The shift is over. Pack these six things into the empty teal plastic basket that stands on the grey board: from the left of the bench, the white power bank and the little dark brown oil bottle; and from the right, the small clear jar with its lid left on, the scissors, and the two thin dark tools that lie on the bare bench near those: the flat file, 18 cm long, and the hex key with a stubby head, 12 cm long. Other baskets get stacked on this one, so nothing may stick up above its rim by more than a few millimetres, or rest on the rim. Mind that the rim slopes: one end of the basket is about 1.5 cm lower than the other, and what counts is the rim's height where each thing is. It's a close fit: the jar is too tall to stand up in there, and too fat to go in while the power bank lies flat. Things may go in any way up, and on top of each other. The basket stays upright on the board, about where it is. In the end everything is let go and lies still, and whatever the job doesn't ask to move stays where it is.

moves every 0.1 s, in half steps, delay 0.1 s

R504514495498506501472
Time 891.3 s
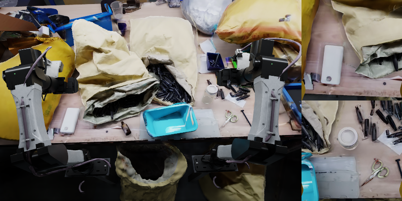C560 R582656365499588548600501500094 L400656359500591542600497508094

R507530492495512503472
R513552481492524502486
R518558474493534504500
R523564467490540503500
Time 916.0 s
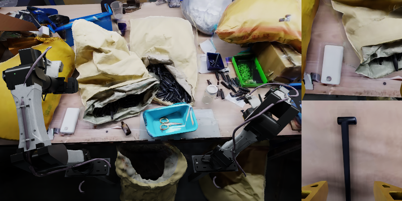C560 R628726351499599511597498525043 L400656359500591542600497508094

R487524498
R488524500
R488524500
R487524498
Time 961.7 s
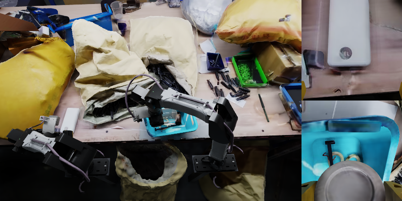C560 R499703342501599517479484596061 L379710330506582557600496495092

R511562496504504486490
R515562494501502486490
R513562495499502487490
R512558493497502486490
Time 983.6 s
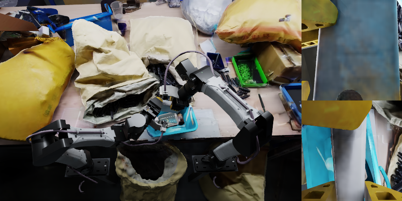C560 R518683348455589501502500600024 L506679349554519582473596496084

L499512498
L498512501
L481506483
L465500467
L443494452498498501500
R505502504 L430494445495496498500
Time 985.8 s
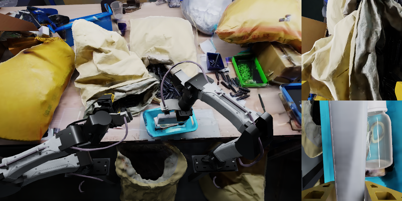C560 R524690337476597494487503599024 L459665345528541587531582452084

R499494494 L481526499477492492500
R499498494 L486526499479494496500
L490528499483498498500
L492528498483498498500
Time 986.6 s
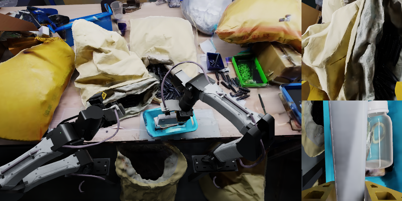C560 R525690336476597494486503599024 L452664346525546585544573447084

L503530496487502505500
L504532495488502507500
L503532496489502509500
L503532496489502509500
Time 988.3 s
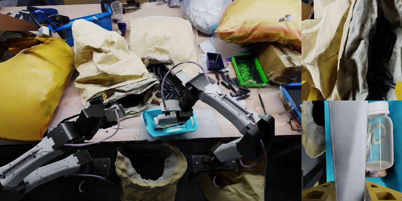C560 R524690336475597493486503599024 L452667345524552582542570443084

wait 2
R499520498499500494490
R499542494497498490490
R500562491494498485490
R503574494494500481490
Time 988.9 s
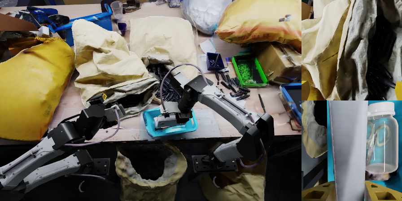C560 R524694334477597491483505598024 L452668345524552582542570443084

R505574497493502479490
R506572503494504481490
R508550507496504484490
R508544509499504487490
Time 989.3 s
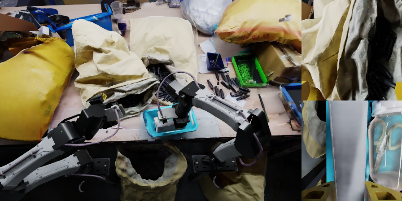C560 R523703332482598488483509598024 L452668345524552582542570443084

R506542510501504490490
R507538508500504491490
R510536506499504489490
R508532507499504489490
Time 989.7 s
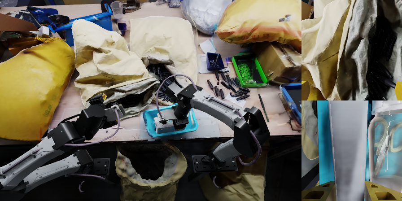C560 R523707332483598488483509598024 L452668345524552582542570443084

R508534509500504491490
R507530508500504491490
R508530507499504489490
R507530508499504489490
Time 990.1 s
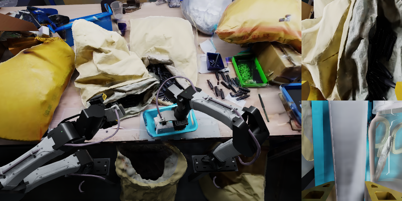C560 R523710333483598488483509598024 L452668345524552582542570443084

R508532509500504491490
R508528507500504491490
R508522507500504491490
R508518507500504491490
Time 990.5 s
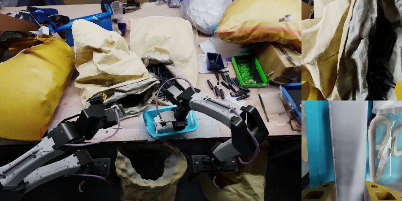C560 R523712333483598488483509598024 L452668345524552582542570443084

R508516507500502491490
R508516507500502491490
R508516507500502491490
R507514508498502492490
R505508504
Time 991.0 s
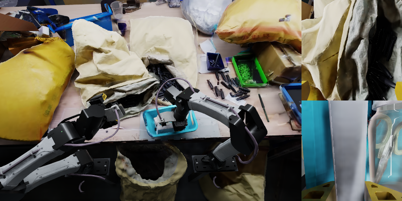C560 R524713333486598488483510598024 L452668345524552582542570443084

R502502503
R500498504
R499496503
R499496503
R499496503
R498496505
R498496505
R497496504
R497496504
R497496502
R497496502503500501514
R497496504503500501507
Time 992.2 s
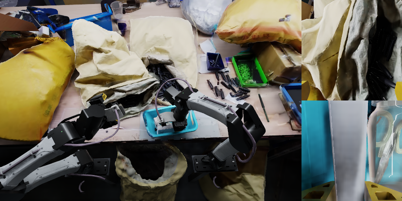C560 R524714333487598488484510598025 L452668345524552582542570443084

R499498503501502502505
R503504498
R504504495
R505504493
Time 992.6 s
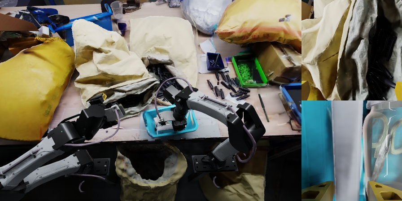C560 R523713334486598488484509598031 L452668345524552582542570443084

R503504494
R504504495
R504504495
R503504494
R503504494
R504504495
R503502496
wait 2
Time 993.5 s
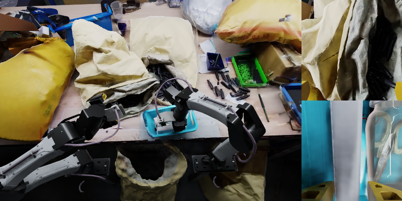C560 R524714333486598488484510598031 L452668345524552582542570443084

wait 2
R501492502
R501484502
R498468505
R493454513
R512446525506508503500
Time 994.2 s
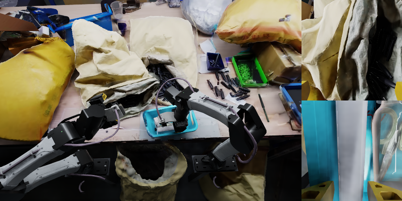C560 R525711332488598485485513598031 L452668345524552582542570443084

R536446535510518506500
R561462530512526505500
R571476524512528505500
R573494512507526501500
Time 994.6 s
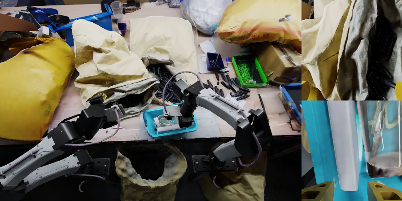C560 R533704337483598493499507600031 L452668345524552582542570443084

R578506504503526498500
R582508502503526498500
R578506504503524498500
R580506503503522498500
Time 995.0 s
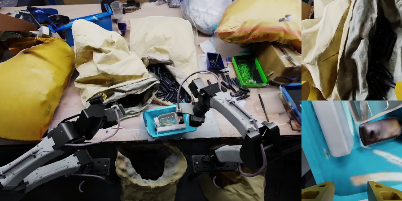C560 R546705338481598499519505598031 L452668345524552582542570443084

R583508501503522498500
R578506500502520499500
R578506500502520499500
R579506502502522499500
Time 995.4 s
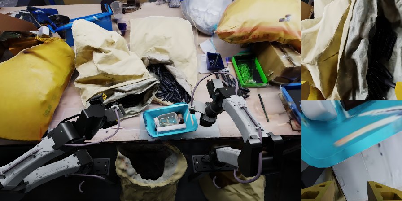C560 R560705339481598505536503593031 L452668345524552582542570443084

R573506500503520501500
R573506500503520501500
R576506501503520501500
R571506499504518503500
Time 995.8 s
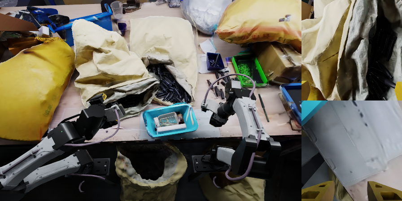C560 R574706339483598510553501585031 L452668345524552582542570443084

R572506501502518503500
R575508504502520503500
R571508508502520503500
R576504513506520503500
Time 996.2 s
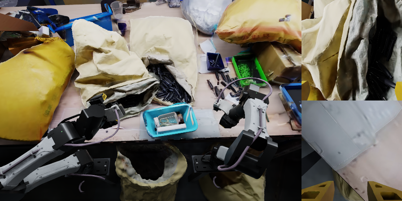C560 R586707338484598513567502575031 L452668345524552582542570443084

R581498519508522502500
R581494521509520500500
R583494522509522500500
R587496520507524501500
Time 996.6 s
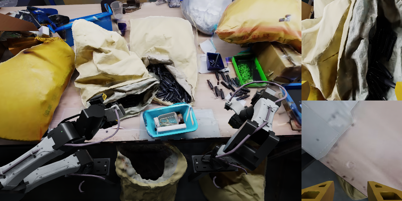C560 R598708339485597518578501563031 L452668345524552582542570443084

R584496519507524501500
R586496518507524501500
R588496517508526502500
R586496518507526501500
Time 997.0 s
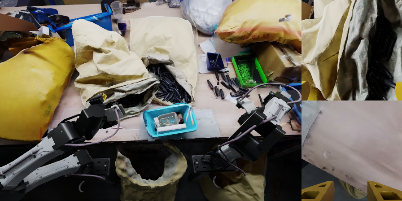C560 R612708340488597522587500549031 L452668345524552582542570443084

R588498517507528501500
R592498517507530501500
R588500515508530502500
R588500515506532503500
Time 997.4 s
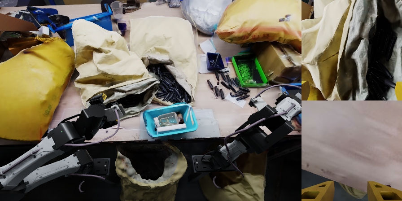C560 R625709341492596526594499535031 L452668345524552582542570443084

R591500515506534503500
R589500516507532501500
R586502514508530502500
R576502513506528503500
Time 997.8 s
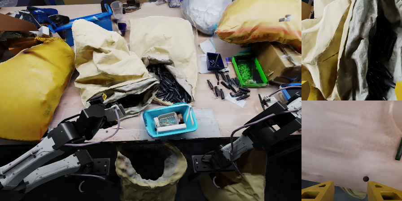C560 R638709342496595530598499519031 L452668345524552582542570443084

R570502514505526502500
R560502512505522502500
R547502510504516503500
R542502509504514503500
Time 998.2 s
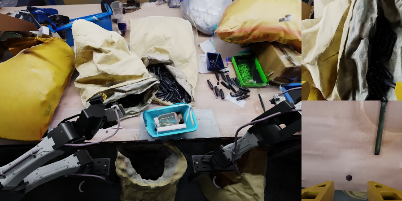C560 R647709343499595532600499507031 L452668345524552582542570443084

R538504511503512501500
R537504509503510501500
R537504509503510501500
R536504507503510501500
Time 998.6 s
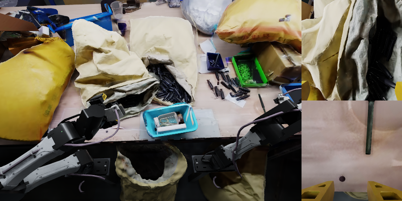C560 R649709344500595532600499503031 L452668345524552582542570443084

R536504507504510500500
R533504506504508500500
R527504508503506501500
R523504508
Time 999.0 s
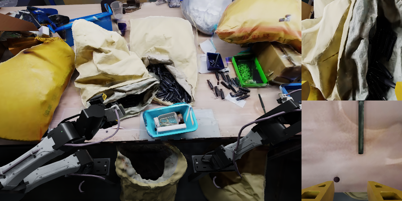C560 R652709343501595533600499499031 L452668345524552582542570443084

R518504508
R517504509
R517504509
R512504505
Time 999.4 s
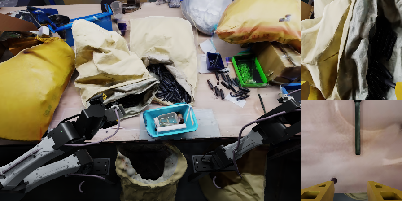C560 R653710344501594533600500498031 L452668345524552582542570443084

R506502503
R505498502
R504498500
hold
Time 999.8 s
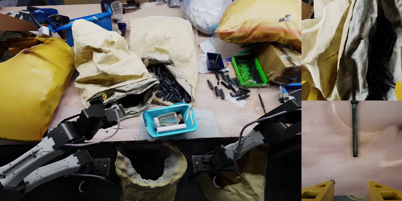C560 R654710345501594533600500498031 L452668345524552582542570443084

hold
hold
hold
R499524507500498500515
R500548512500498500515
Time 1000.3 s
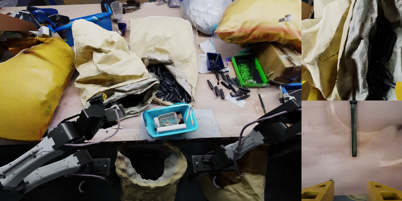C560 R656710345504594534600497497041 L452668345524552582542570443084

R493572516499498503508
R478584510496498509500
R472580511494498510500
R472564516496496509500
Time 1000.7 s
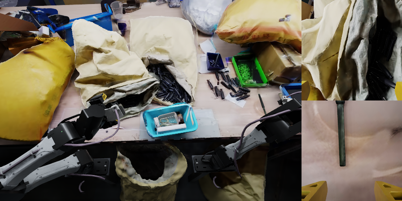C560 R658720347504594535600496497045 L452668345524552582542570443084

R474552515495496507500
R476546511497498506500
R477540508497498506500
R475536505495498507500
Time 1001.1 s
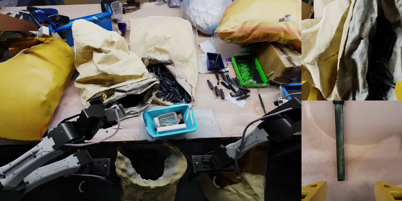C560 R659725349504593535600497497045 L452668345524552582542570443084

R476534507495498507500
R477534508497498506500
R477534508497498506500
R476534507495498507500
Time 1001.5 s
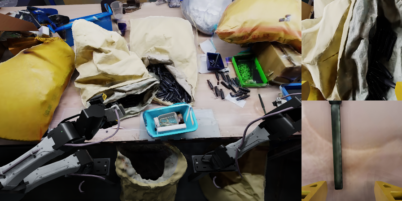C560 R659728350504593535600497497045 L452668345524552582542570443084

R472528504495498507500
R474522503496496505500
R476516502496498505500
R475516500496498505500
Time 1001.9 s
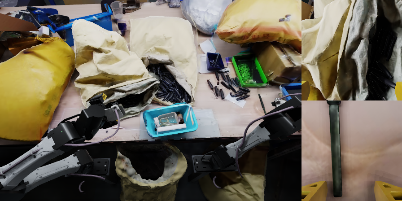C560 R659729351504594535600497497045 L452668345524552582542570443084

R475516500496496505500
R476516498496496505500
R481512499496498505500
R490506499
